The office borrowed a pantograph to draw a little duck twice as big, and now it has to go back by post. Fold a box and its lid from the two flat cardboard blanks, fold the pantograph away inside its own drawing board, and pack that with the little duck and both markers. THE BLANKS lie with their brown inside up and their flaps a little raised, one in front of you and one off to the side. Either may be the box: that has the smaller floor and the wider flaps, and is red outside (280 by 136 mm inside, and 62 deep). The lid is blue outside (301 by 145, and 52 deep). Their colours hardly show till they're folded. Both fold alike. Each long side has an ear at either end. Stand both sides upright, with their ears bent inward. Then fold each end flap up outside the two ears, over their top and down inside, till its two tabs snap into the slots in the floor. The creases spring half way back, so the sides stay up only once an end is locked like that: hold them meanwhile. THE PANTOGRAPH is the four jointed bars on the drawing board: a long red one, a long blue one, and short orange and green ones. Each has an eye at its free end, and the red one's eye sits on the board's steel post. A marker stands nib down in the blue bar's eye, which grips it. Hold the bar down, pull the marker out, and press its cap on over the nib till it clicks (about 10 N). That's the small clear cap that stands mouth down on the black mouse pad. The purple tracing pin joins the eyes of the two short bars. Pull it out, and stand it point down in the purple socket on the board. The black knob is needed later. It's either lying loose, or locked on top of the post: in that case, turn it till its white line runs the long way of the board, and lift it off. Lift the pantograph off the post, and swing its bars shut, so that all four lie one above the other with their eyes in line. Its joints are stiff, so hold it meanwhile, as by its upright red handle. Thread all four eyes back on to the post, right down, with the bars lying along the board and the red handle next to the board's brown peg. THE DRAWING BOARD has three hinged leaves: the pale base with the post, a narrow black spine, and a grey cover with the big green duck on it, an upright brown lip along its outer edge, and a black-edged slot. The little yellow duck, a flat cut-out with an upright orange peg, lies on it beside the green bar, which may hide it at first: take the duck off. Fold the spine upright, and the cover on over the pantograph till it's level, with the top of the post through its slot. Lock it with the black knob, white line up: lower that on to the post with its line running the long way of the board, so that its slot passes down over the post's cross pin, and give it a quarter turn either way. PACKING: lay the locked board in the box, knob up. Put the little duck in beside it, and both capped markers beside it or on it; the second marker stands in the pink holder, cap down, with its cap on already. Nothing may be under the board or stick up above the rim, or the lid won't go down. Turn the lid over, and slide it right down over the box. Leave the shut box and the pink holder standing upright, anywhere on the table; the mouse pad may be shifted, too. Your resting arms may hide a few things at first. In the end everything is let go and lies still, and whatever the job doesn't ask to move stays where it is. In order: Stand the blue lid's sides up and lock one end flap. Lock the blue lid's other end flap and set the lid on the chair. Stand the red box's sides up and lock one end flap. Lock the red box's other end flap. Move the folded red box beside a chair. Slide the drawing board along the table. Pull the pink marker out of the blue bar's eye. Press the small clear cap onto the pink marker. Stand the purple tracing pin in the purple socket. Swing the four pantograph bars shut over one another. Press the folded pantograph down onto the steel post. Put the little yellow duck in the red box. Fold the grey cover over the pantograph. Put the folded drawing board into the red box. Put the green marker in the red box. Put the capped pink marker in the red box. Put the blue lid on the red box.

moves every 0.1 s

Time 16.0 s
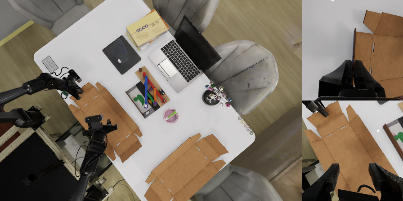C585 R441728244486589543598507518056 L403755288530595493562474426002

R497495499501500503500 L505491514506498497499
R497495500501500503500 L505491514506498497499
R497495500502500503500 L505491514506498497499
R497495499502500503500 L505491514506498497499
R497495499501500503500 L505491512506499497499
R496495499501500503500 L504493509504499497499
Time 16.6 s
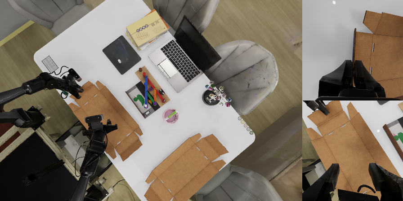C585 R441728244486589543598507518056 L404754290531595496562476425002

R496495499501501503500 L503495506503499497499
R497495499501501503500 L502496505502499498499
R496495499501501503500 L502496505
R496495499501500503500 L502497504
R497495499501501503500 L502497504
R496495499501501503500 L502497504
R496495499501500503500 L502497504
R497495499501501503500 L502497504
R496495499501501503500 L502497504
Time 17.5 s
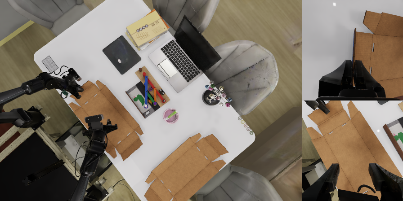C585 R441728244486589543598507518056 L404753290532595497562477425002

R496495499501500503500 L501498503
R497495499501500503500 L501499502
R497495499501500503500
R497495499502501503500
R497495500502501503500
R497495499501500503500
R497495499501501503500
R497495499502501503500
R500494526505492505500 L501499502506501504499
